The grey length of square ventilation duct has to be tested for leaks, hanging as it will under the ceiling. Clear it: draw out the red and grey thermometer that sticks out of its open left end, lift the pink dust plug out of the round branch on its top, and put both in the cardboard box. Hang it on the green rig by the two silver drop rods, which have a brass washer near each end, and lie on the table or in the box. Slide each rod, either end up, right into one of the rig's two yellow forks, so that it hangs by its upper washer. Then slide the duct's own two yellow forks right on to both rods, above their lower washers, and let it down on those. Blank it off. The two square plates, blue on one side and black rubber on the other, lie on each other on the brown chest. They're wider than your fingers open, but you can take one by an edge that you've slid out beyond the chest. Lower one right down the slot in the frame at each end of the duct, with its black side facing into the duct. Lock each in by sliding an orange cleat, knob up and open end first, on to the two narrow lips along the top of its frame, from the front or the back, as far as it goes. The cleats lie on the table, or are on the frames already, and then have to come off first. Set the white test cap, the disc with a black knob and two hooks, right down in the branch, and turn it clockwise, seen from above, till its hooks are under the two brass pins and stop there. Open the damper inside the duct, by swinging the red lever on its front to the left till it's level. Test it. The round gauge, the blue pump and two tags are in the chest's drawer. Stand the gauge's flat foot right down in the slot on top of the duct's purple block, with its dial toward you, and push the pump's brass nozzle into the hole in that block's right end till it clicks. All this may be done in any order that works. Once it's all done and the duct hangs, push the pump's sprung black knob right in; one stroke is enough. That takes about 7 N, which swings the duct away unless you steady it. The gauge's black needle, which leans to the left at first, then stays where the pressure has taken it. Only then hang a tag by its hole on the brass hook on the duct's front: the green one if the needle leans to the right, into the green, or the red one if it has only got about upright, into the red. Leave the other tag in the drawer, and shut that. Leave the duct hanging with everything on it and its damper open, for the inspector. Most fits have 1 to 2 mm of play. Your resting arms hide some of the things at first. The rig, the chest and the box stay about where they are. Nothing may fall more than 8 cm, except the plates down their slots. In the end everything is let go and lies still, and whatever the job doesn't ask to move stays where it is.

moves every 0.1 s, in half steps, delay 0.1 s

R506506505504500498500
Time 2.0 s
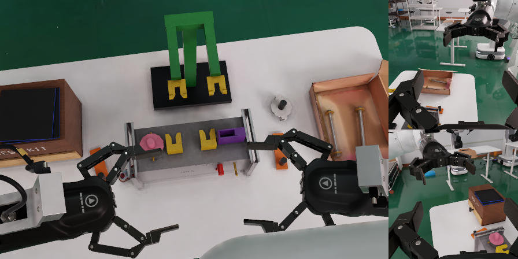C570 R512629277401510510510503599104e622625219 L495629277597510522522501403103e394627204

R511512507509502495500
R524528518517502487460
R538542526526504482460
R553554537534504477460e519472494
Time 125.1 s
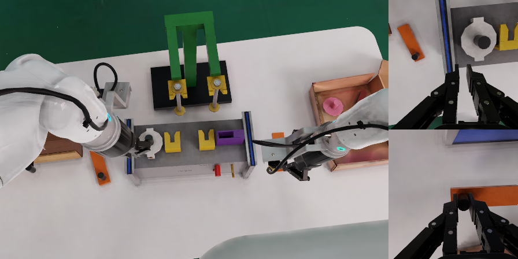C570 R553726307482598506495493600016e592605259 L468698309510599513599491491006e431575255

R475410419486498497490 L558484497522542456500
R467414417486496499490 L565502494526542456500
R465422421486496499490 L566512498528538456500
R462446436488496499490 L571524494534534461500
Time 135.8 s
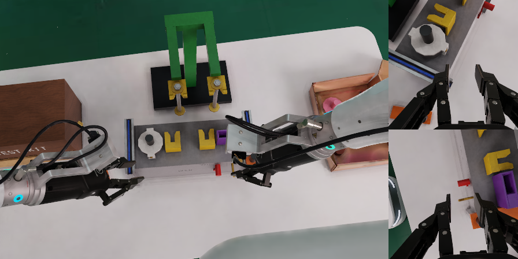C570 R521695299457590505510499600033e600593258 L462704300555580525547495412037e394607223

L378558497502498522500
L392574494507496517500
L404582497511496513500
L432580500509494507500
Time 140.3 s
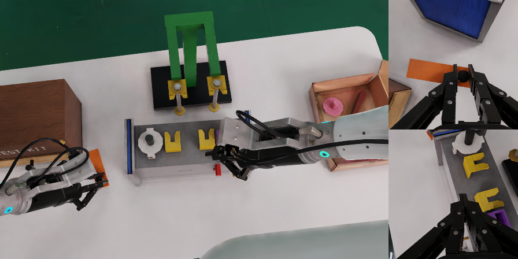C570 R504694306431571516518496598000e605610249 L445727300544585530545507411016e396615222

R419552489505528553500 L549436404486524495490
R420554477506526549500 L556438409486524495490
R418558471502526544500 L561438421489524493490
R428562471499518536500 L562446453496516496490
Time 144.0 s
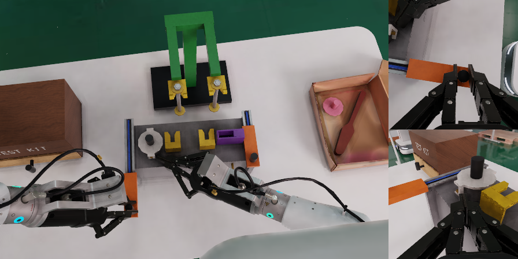C570 R478712309413523543544500590000e579653226 L467707281552585510522498402016e394605224

R504512496
R504512496
R504516496 L499500508
R504518496 L497500514
R502520496 L496500520
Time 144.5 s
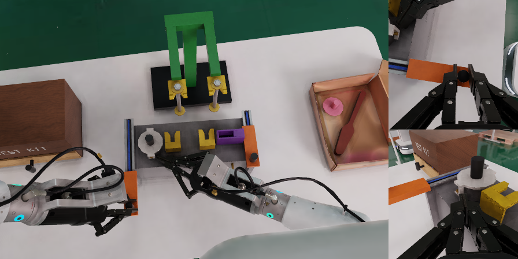C570 R478712309413523543544500590000e579653226 L466707283552585510522498402016e395605225

R504524496 L496502526502502500490
R504524496 L497502536
R505522494 L498500540
R507522495 L500500542
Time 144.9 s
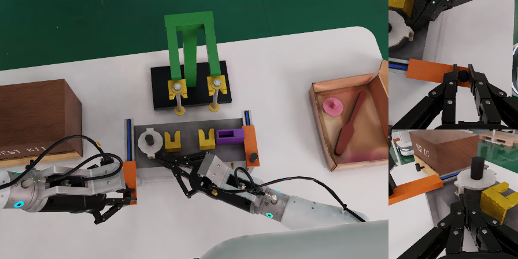C570 R477712309412522543544500590000e578653227 L466707289552585511521499402016e398606229

R507522495 L500500542
R507522495 L500500540
R509522495 L500500540502500500490
R509522495 L501500538
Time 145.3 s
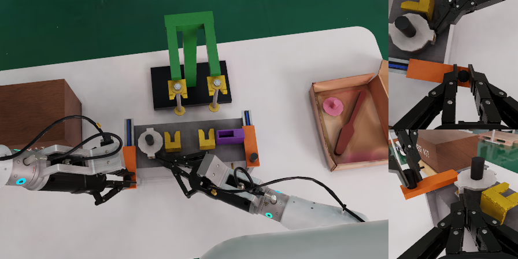C570 R477712309412522543544500590000e578653227 L465708298552585511521500402016e405606237

R507522495 L499500534
R507522495 L500498524
R509522495 L503498516
R509522495 L501498506
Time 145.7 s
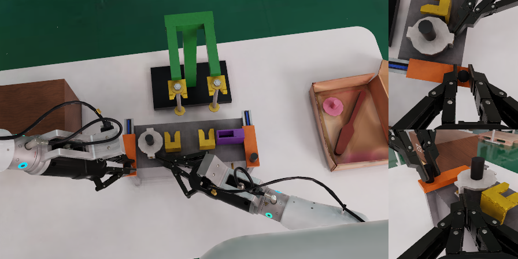C570 R477712309412522543544500590000e578653227 L465708305552585512522501402016e411606242

R507522495 L500498504
R507522495 L500498504
R509522495 L500498504
R509522495 L500498504
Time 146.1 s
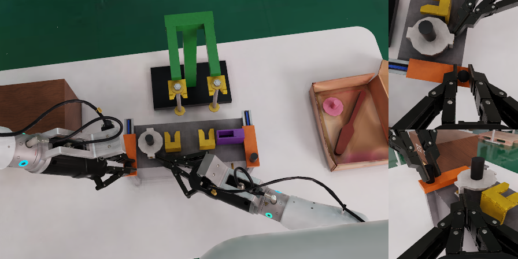C570 R477712309412522543544500590000e578653226 L465708305552585511521500402016e412606244

R507522495 L500498504
R507522495 L500498504
R509522495 L500498504
R509516495 L500498504500500500519
R507510495 L500498504500500500519
R509502493 L500498502500500500515
R509492493 L496502498
R506488497 L496502498
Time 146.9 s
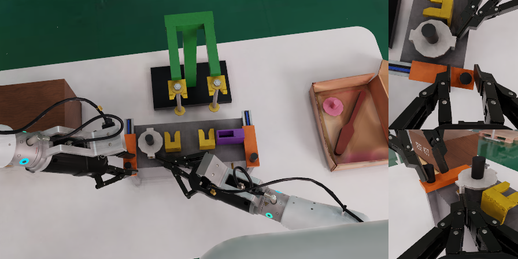C570 R477712308413524543544500590000e580653225 L465707306552584512521500402033e413605244

R504484500 L496500496
R502486502 L498500496
R502492502
R500494500
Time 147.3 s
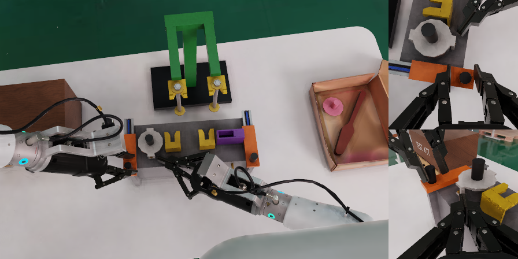C570 R478711308413525543544500590000e584653223 L465707306552584511521500402033e413605244

R498492500
R498492502
R500492502
R498492502
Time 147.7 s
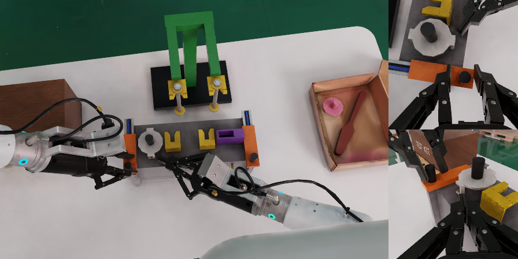C570 R479711308413525543544500590000e584653223 L465707305552584511521500402033e413605244

R498492502
R500496502
hold
hold
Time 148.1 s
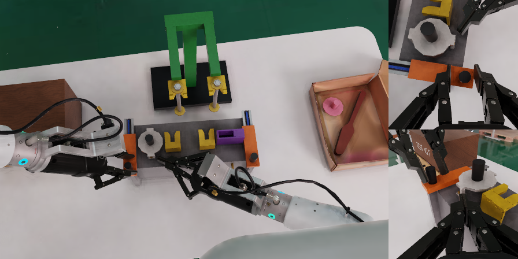C570 R478710308413525543544500590000e584653223 L465707305552585511521500402033e413605244

hold
R500486500 L498488500
R500474500 L494476499
R504462498 L484452499
R510456497 L476434498502498500500
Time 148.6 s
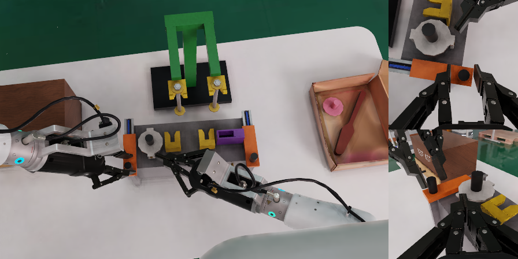C570 R477705308413524543544501590000e587652222 L464704305552585511521500402033e411604243

R541460492501500494500 L454448498502486504507
R569476488499498490500 L434470496501476506507
R608492484497498486500 L402500495501466508505
R632492482497498484500 L384514498499458508500
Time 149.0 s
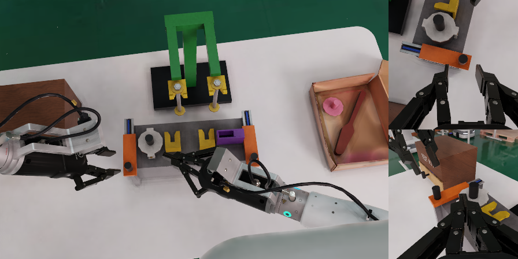C570 R485696306413527541543501590000e599647220 L455696304548586517533500406039e402599235

R638496480495498486500 L374530495497454508500
R634500482495500486500 L378534493497456506500
R610500484495502486500 L380538491498456504500
R588500484495504488500 L380540493498454502500
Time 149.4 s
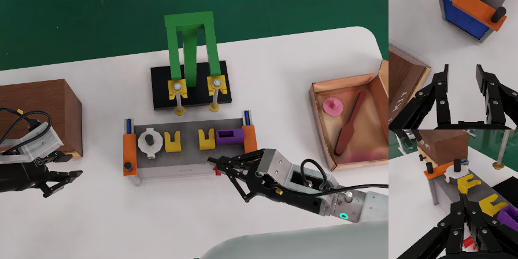C570 R509694302415535539542500591000e615636216 L431701303537588529561501421039e392598222

R557500487497504490500 L382544493498454502500
R539502491499504492500 L384546494498454502500
R519504494 L392548496500458500500
R509508495 L398550499502460500500
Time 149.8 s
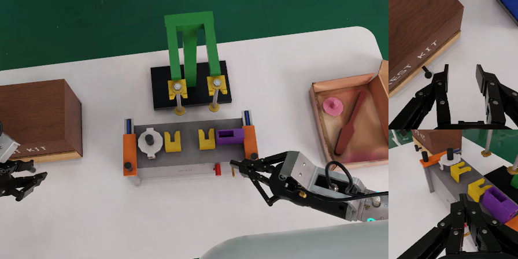C570 R519693300418541541544499590000e622629213 L408709303525589539583500445039e387600213

R502506498 L423552503500468498500
R502504498 L447552507500478498500
R502504498 L481542510500488498500
R502504498 L503532510
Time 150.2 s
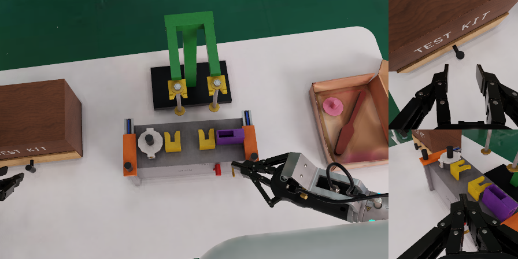C570 R519694300418541541544499590000e622629212 L393719304517588544593501463039e387604211

L509514509
L507504507
L504500504
L504500504
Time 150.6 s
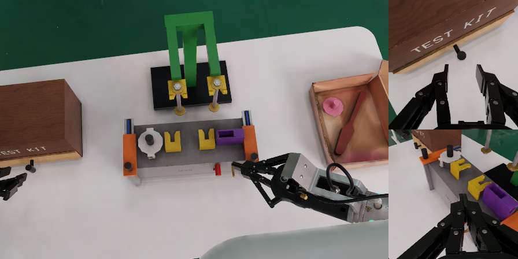C570 R519694300419541541544499590000e622629212 L393722305517588544593500463039e389606212

L504500502
L504500502
L504500502
hold
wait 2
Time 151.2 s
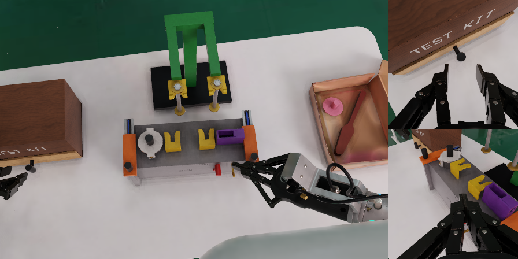C570 R519694300419541541544499590000e622629212 L393722305517588544593500463039e389607213

hold
L501508506
L503518510
L509532515
L512540519498500502500
L514542519
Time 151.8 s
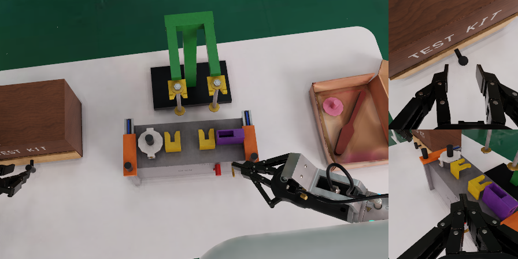C570 R519694300419541541544499590000e622629212 L393726308517588544593500464039e391610216

L514538517
L511530513
L509524509
L508512505
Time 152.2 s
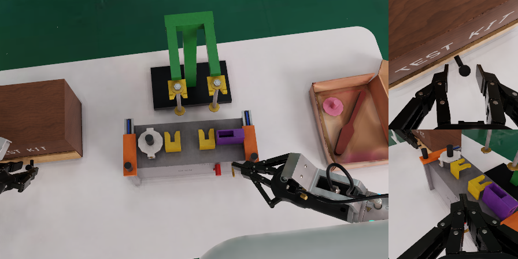C570 R519694300419541541544499590000e622629212 L395733312516589544593501464039e396614221

L504506498
L500502498500500500460
L498502498500500500460
L498500498500500500473
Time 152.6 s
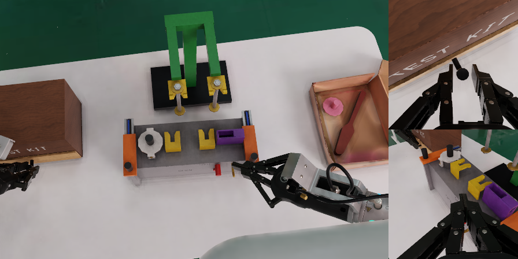C570 R519694300419541541544499590000e622629212 L396734312516589544593501463022e397615222

L498500498500500500485
L498500498500500500485
L500500498500500500485
hold
hold
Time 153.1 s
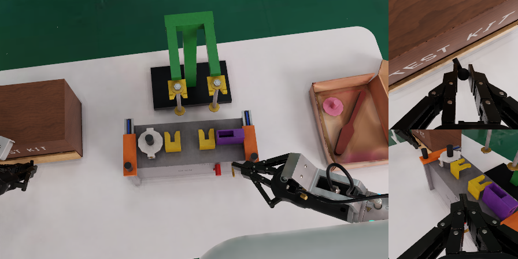C570 R519694300419541541544499590000e622629212 L396734311517588544593501463016e396615222

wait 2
L501500490
L502500478
L504500452
L506500432
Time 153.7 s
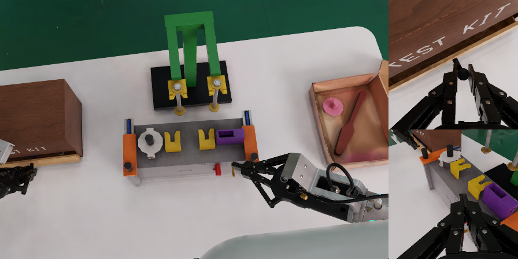C570 R519694300419541541544499590000e622629212 L396734307516588544593501464016e393613216

L506500416
L506500410
L506500410
L508500412
